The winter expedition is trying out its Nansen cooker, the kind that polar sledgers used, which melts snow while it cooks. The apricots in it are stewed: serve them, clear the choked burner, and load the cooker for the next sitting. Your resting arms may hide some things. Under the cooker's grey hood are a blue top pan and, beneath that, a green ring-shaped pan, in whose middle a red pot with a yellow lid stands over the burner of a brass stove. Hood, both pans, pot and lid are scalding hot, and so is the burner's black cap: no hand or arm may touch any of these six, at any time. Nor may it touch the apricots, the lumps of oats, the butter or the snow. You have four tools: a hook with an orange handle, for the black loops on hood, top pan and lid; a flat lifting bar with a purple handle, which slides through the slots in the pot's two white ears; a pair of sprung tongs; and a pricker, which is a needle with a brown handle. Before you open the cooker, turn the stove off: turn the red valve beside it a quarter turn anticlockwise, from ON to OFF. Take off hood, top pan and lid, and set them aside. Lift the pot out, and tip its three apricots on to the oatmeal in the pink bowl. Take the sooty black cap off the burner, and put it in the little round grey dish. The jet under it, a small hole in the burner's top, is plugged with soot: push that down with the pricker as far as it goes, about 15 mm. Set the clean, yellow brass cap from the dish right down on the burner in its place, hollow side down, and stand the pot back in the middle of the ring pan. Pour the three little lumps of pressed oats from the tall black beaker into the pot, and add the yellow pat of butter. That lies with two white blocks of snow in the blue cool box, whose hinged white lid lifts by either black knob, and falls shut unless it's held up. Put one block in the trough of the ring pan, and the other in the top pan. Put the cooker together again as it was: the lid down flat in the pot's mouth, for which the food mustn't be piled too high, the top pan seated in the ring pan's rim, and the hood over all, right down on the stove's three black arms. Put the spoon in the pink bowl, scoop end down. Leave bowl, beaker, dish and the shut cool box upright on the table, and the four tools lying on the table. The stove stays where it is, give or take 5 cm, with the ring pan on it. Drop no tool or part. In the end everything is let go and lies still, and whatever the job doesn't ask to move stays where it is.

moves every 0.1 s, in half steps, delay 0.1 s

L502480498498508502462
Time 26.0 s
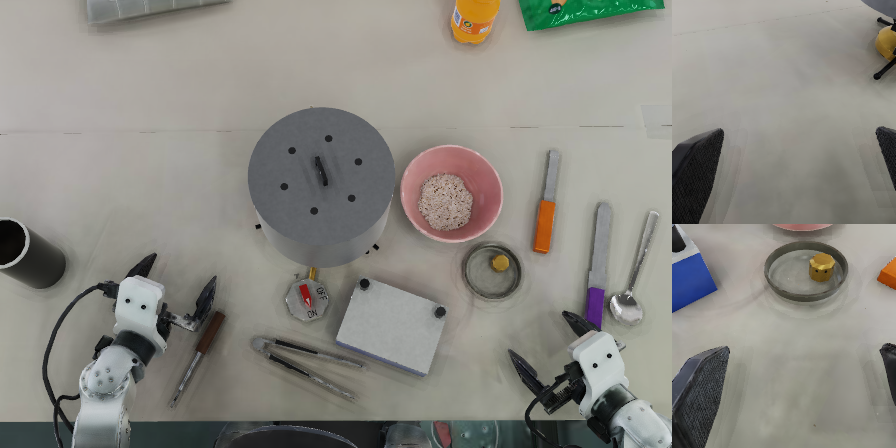C573 R563724283451546574584502554081e561692210 L451724304535537586593497463081e436705218

L506462497498514502462
L520464498496528504476
L532482499497536506494
L542496496497540508500
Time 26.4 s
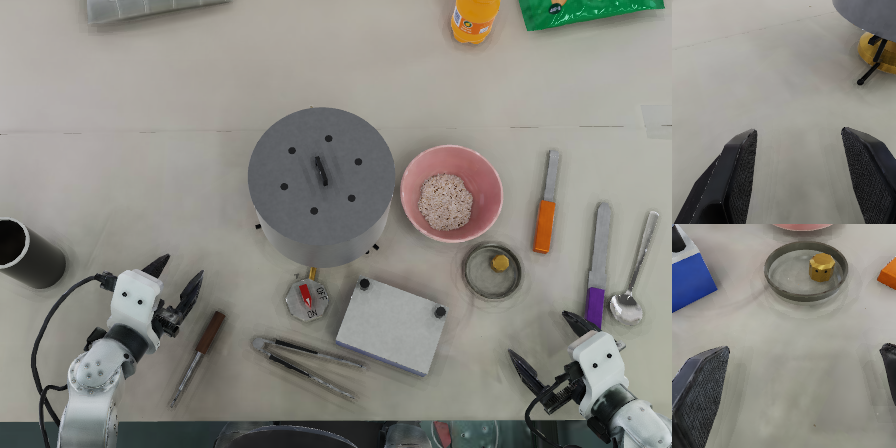C573 R563724283451546574584502554081e561692210 L453719304543539581588499453043e431703221

L548504493495540509500
L547504487495542511500
L544506479493542513500
L541508469489540511500
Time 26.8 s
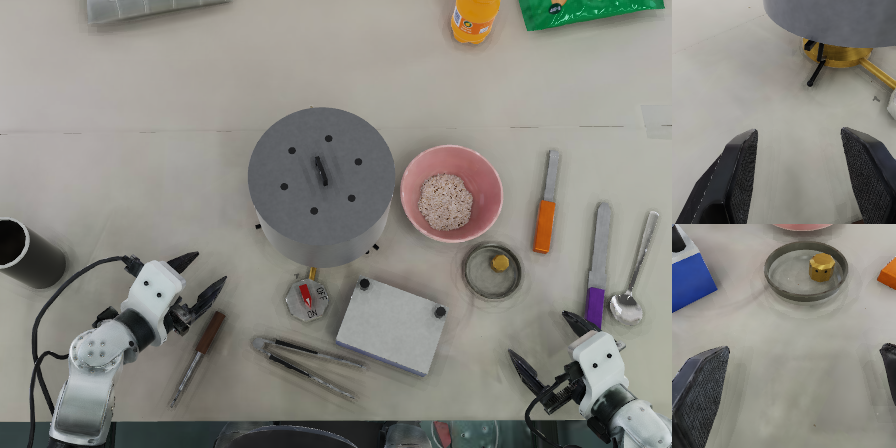C573 R563724283451546574584502554081e561692210 L462719302561544566573501432043e427700226

L539508466487540511500
L544510463487540509500
L550508462489542507500
L561508471493538507500
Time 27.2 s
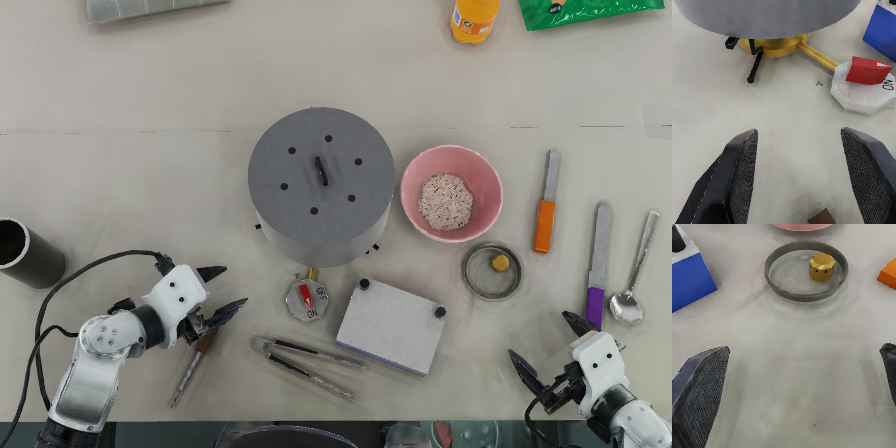C573 R563724283451546574584502554081e561692210 L470720296572552546554499416043e424697231

L561506483497532506500
L555508490497526506500
L535506492498518504500
L528506497498512504500
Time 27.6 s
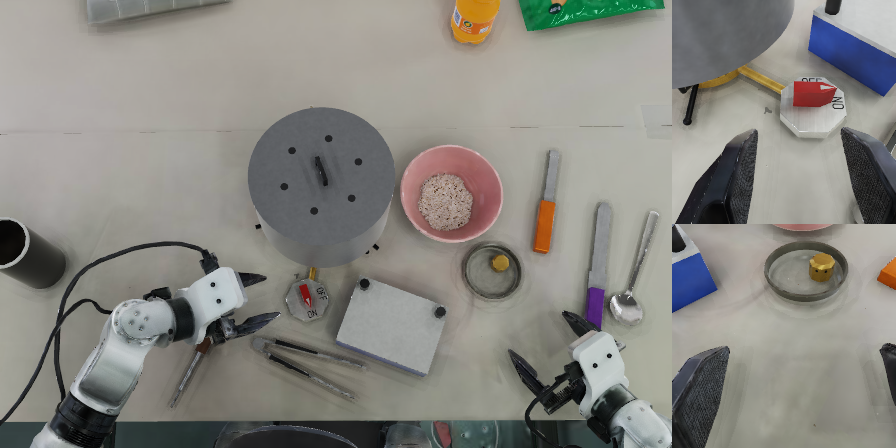C573 R563724283451546574584502554081e561692210 L481721293579554529536499407043e425697238

L523504504500508504500
L523502506500506504500
L517504506500506504500
L515504506
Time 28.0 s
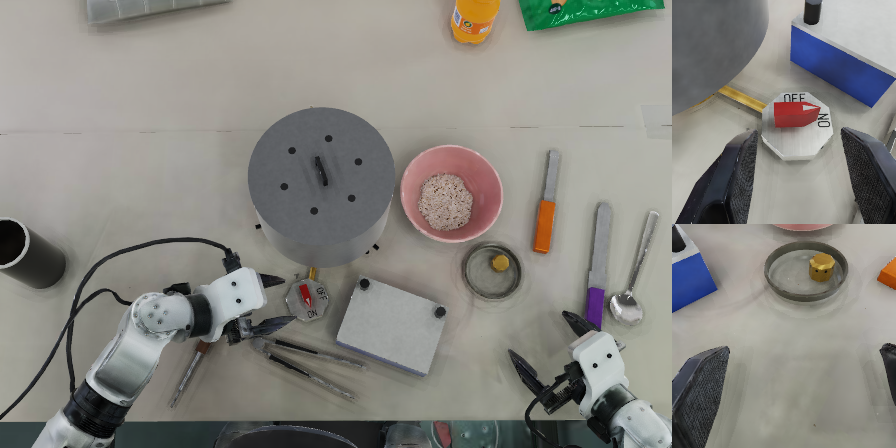C573 R563724283451546574584502554081e561692210 L486721292580555524529498404043e426698242

L513502509502504502500
L513500507
L513500509502504502500
L509498509
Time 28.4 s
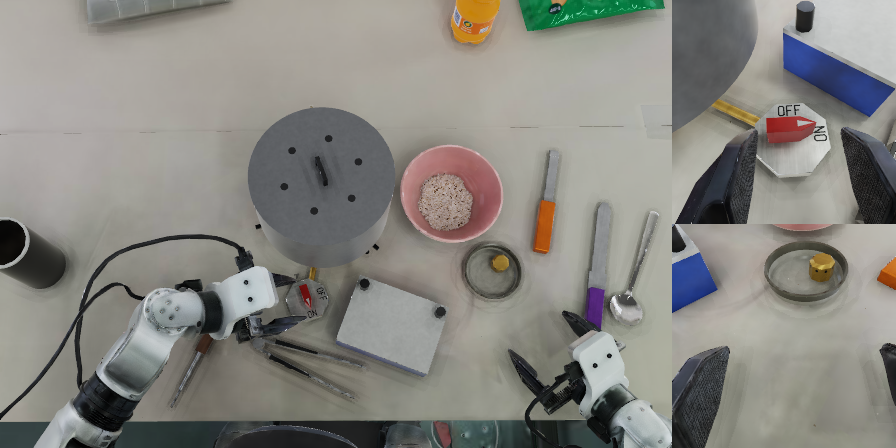C573 R563724283451546574584502554081e561692210 L489722292581555521526499404043e428699244

L503500508
L499500506
L497498508
L497498508
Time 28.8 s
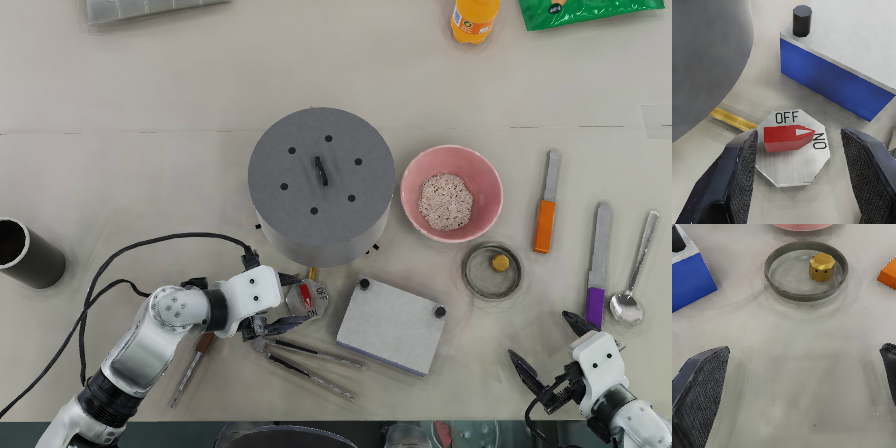C573 R563724283451546574584502554081e561692210 L490722292581556520525499403043e428699245

L497498508
L499496506
L498496504
hold
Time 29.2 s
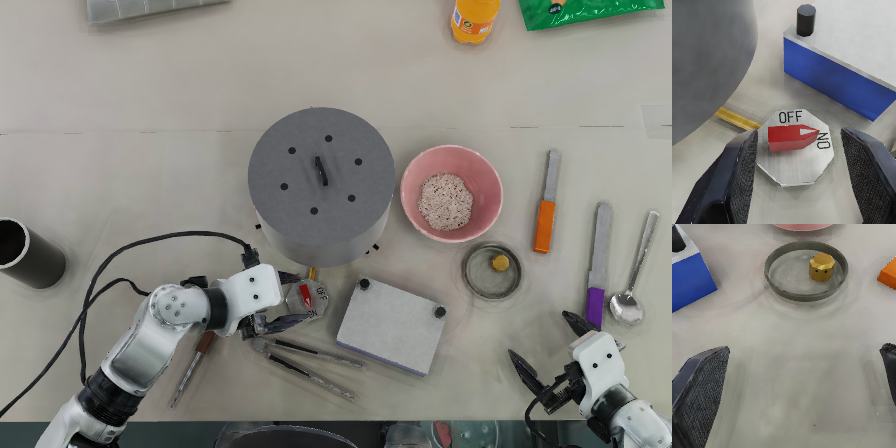C573 R563724283451546574584502554081e561692210 L490722293580556521526499403043e428699245

hold
hold
hold
L508510503
L515518506
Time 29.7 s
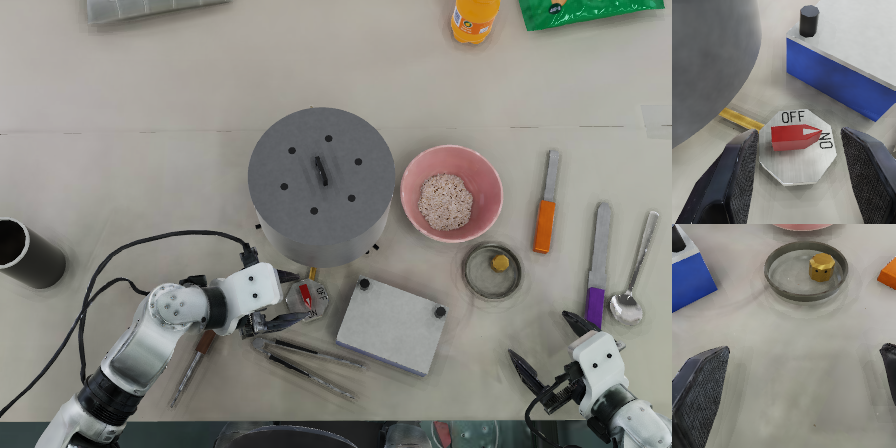C573 R563724283451546574584502554081e561692210 L490722293580556521526500403043e429699245

L513520505
L510520503
L510518503502502502500
L513516505
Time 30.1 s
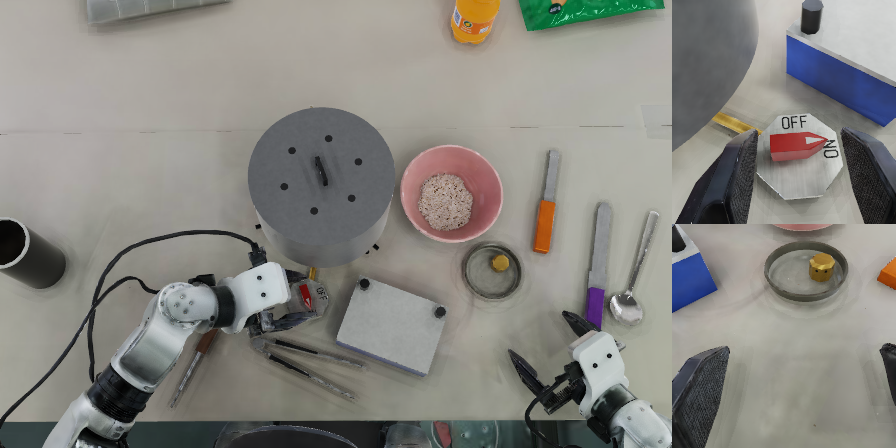C573 R563724283451546574584502554081e561692210 L492724294580556521525500403043e430700246

L511514505
L506510501
L502506500
L502504500500500500460
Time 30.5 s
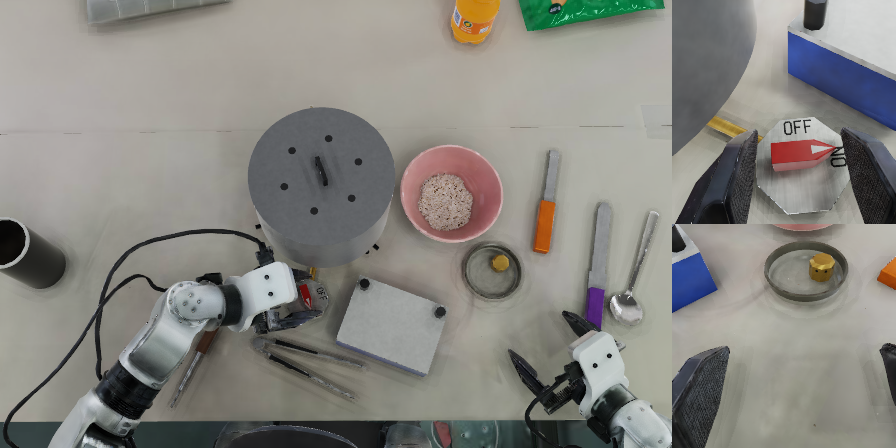C573 R563724283451546574584502554081e561692210 L493726294580556521525500403043e432701247

L502504498500500500460
L502502498500500500470
L502502498498500500470
L502502498498500498470
L502502498498488498490
L500502500498476498490
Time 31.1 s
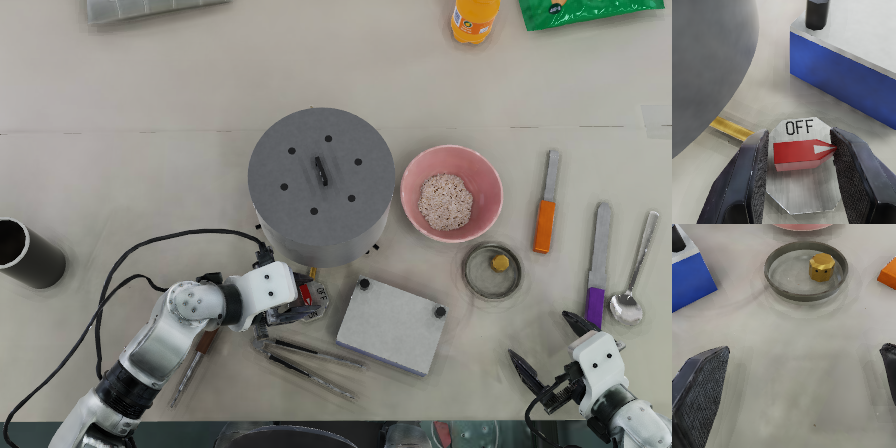C573 R563724283451546574584502554081e561692210 L493726295580556522526501403031e432701246

L496502502496464500490
L496502502494458501490
L494502503494454501490
L492502503494452501490
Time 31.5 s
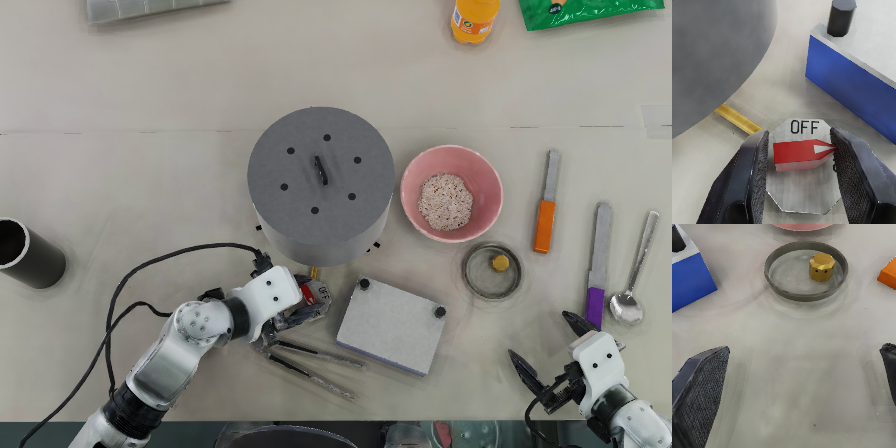C573 R563724283451546574584502554081e561692210 L494726295575555535542501409031e434704242

L492502501492452501490
L492504501492452501490
L490504501494454501490
L490504501494454503490
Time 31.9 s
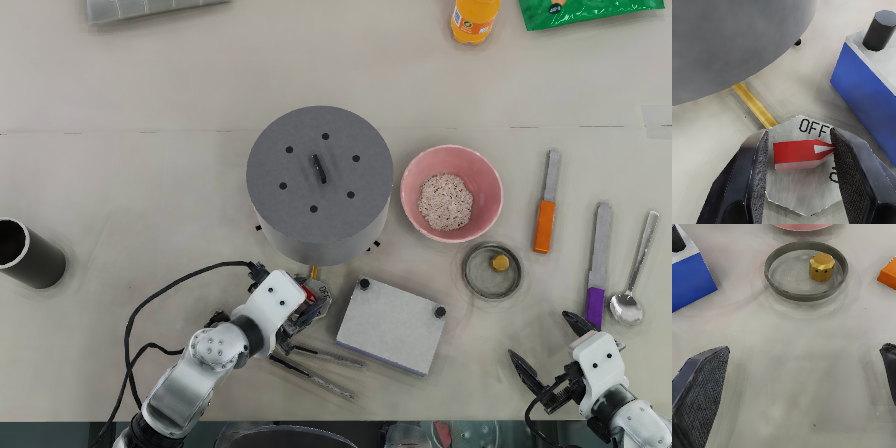C573 R563724283451546574584502554081e561692210 L493726296561556556569497428031e441709236

L490506501494454503490
L490506499494452503490
L490506499496454502490
L490504499496454502490
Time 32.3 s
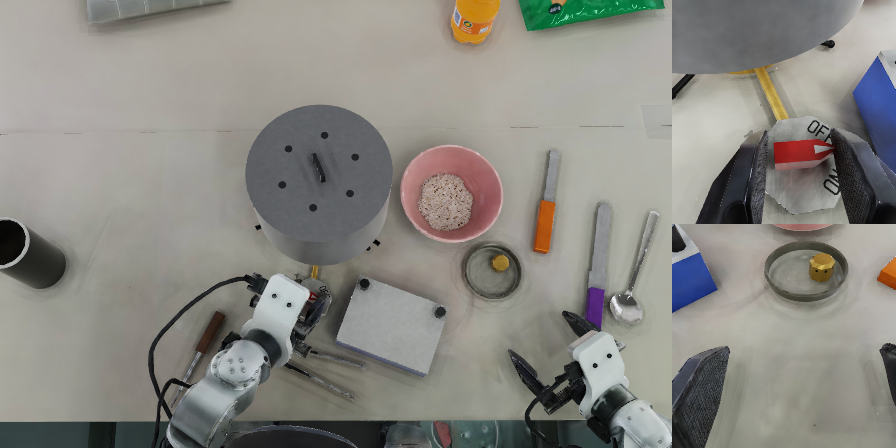C573 R563724283451546574584502554081e561692210 L492726297543558569587495451031e452712231

Re500500500 L492506497496470502490e534500480
Re500500500 L496502496498488502490e507500493
Re500500500 L504500496e490500501
Re500500500 L507500493e488500503
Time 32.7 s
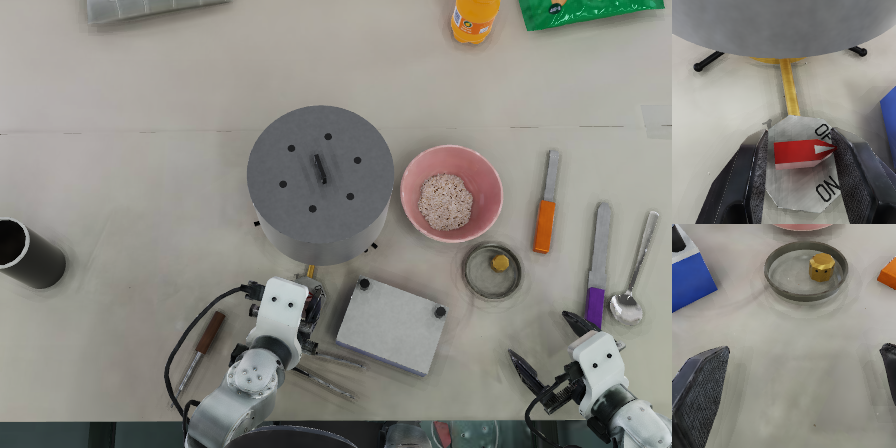C573 R563724283451546574584502554081e561692210 L490726298529559575594496467032e458712228

Re500500500 L507502493e488500503
L508500495498486498490
Re500500500 L508502495498486498490e515500490
Re500500500 L506502495500492498490e504500496
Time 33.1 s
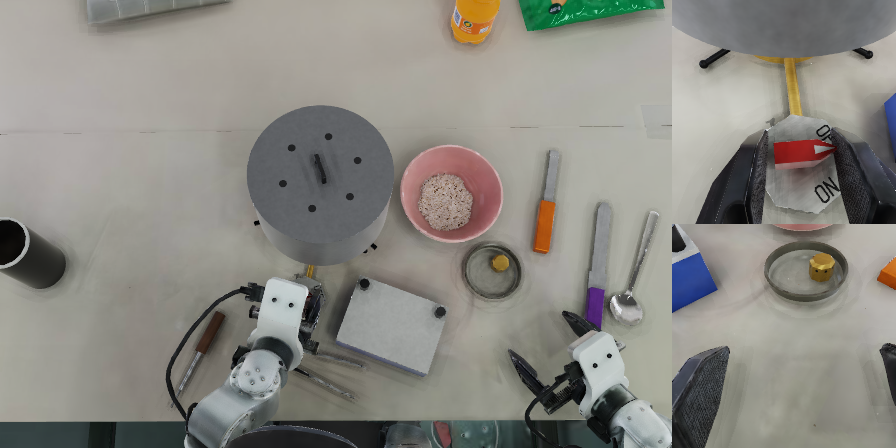C573 R563724283451546574584502554081e561692210 L490726298525559577596496472031e457712228

Re500500500 L508502495e486500501
Re500500500 L508500495e487500505
Re500500500 L508500495e487500507
L506500495498486496490
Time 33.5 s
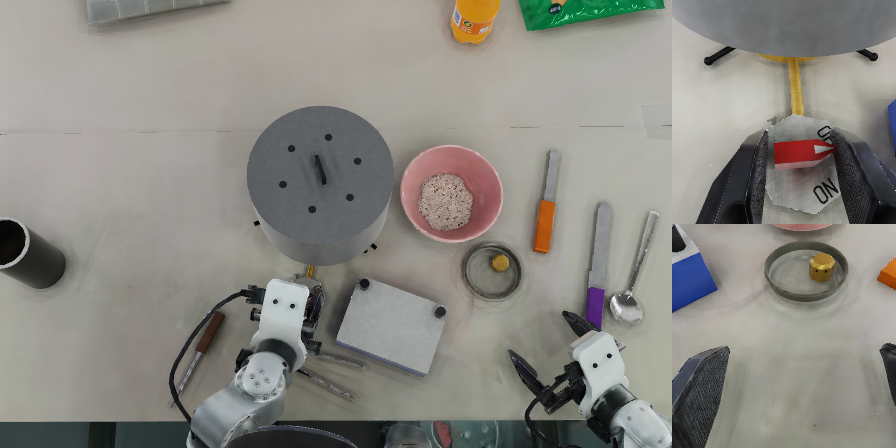C573 R563724283451546574584502554081e561692210 L490727298523559577597496474031e457712228

Re500500500 L506500495498486498490e514500497
Re500500500 L504500498498492498490e504500500
Re500500500 L506502495e489500507
Re500500500 L506502497e485500508
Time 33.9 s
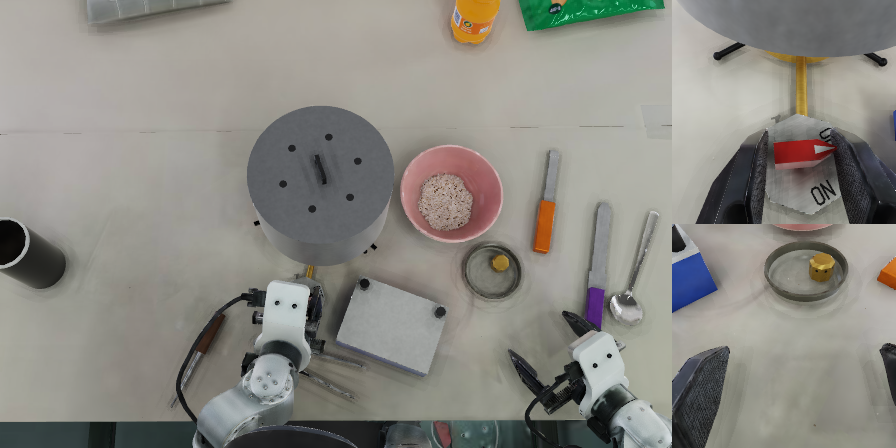C573 R563724283451546574584502554081e561692210 L489726298517559579598496481031e458712228

Re500500500 L508500497e485500510
Re500500500 L508500497e485500510
L504502498498486496490
Re500500500 L504502498498486498490e510500497
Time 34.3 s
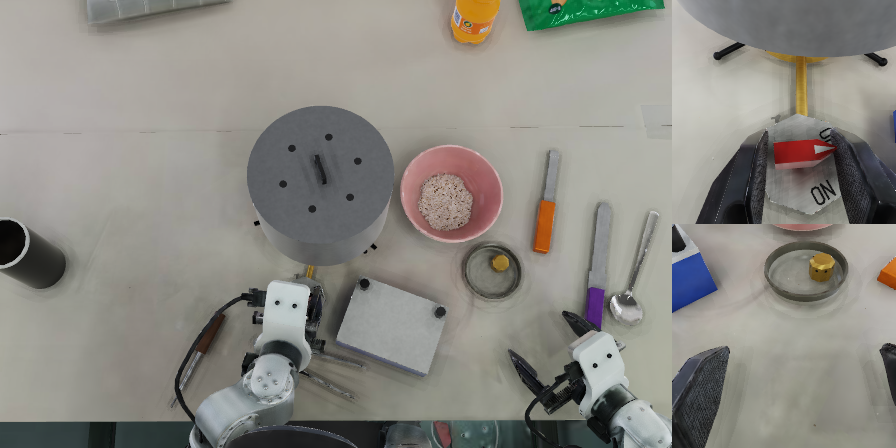C573 R563724283451546574584502554081e561692210 L489726298516559579598496483031e456712229

Re500500500 L504502498500490498490e500500502
Re500500500 L502502496e485500508
Re500500500 L502500498e483500510
L502500498498484498490
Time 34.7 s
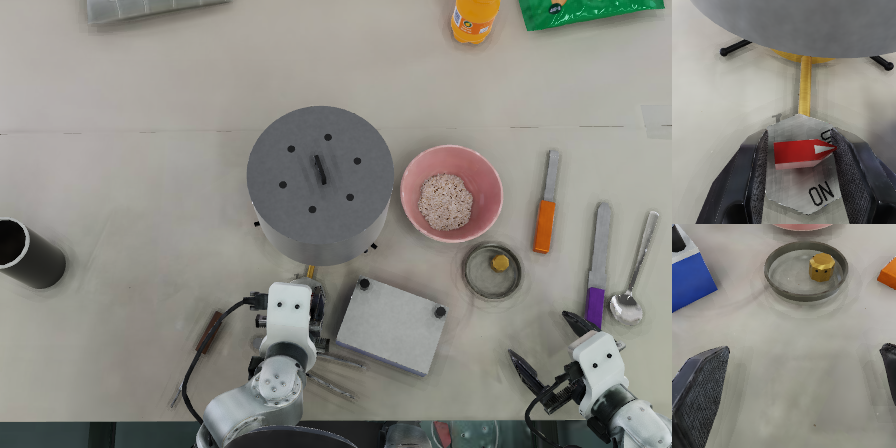C573 R563724283451546574584502554081e561692210 L489727298512559580599496488032e457712229

Re500500500 L502500498498484498490e512500501
Re500500500 L500502498498490498490e500500504
Re500500500 Le483500510
Re500500500 Le483500512
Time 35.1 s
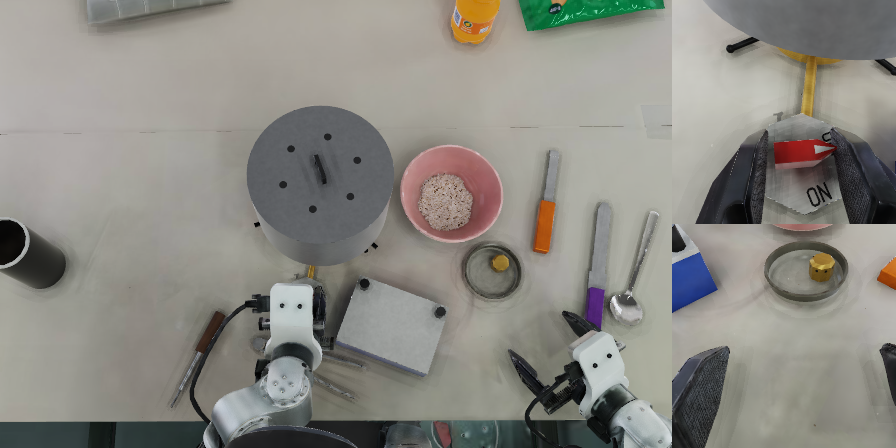C573 R563724283451546574584502554081e561692210 L489726298507560580600495495032e458712229

L500502498498484498490
Re500500500 L500502498498484498490e508500503
Re500500500 L500502498500490500490e499500506
Re500500500 Le483500512
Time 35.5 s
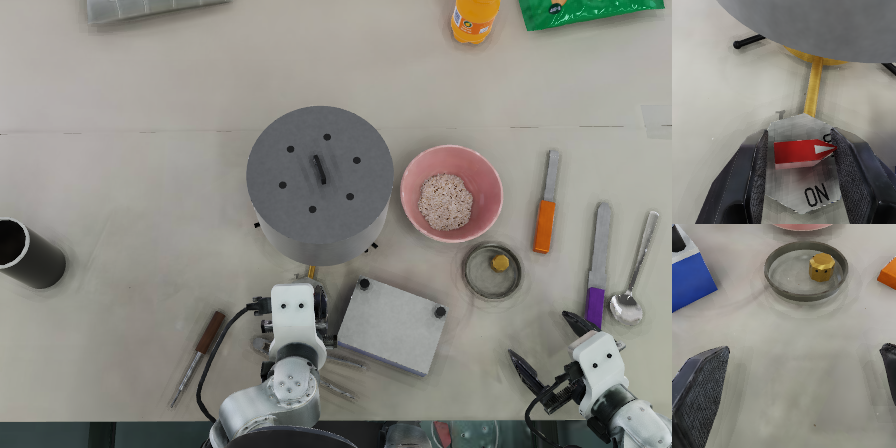C573 R563724283451546574584502554081e561692210 L489727298502560580600494502032e458712230

Re500500500 Le483500514
L498500498498482498490
Re500500500 L496500500498482498490e511500507
Re500500500 L496500500500488500490e499500510
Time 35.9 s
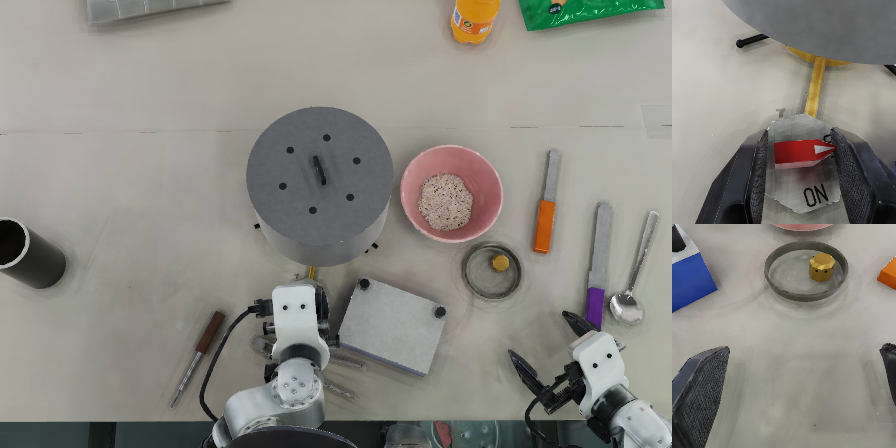C573 R563724283451546574584502554081e561692210 L490727297498560580600494507032e457712231

hold
hold
hold
L496500500
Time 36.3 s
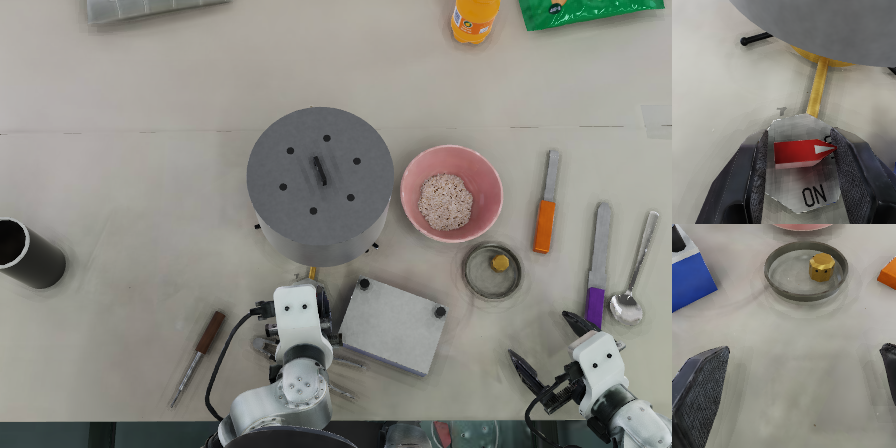C573 R563724283451546574584502554081e561692210 L490727297496560580599494509032e457712232

hold
hold
hold
hold
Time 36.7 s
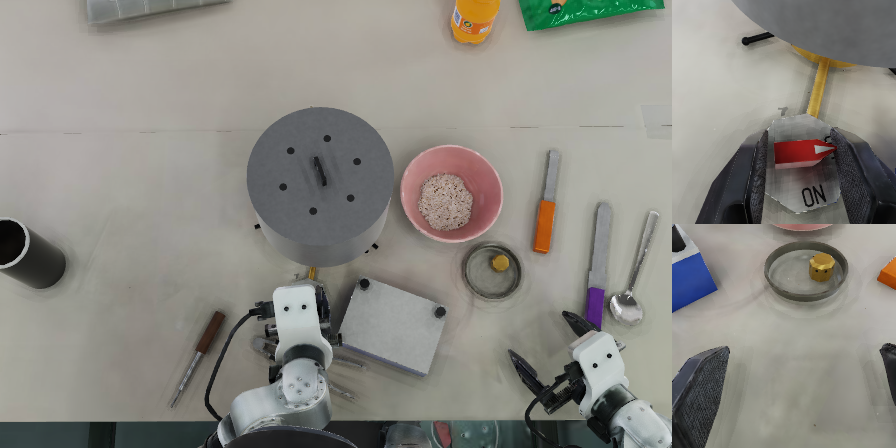C573 R563724283451546574584502554081e561692210 L489727297496560580599494510032e457712232

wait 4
L498500502500500500514
L498500502500500500507
L498500502500500500505
hold
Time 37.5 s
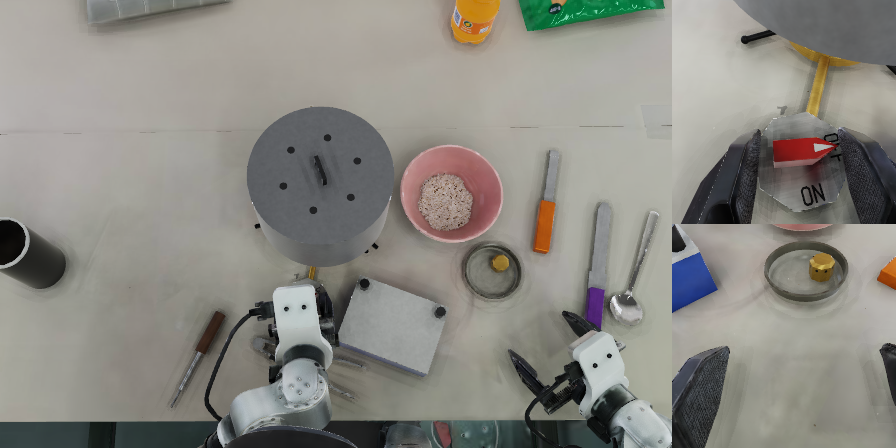C573 R563724283451546574584502554081e561692210 L489727297496560580599493509039e457712233

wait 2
L500500502500508504500
L502500502501516506500
L504500502501524508500
L506498503501530506500
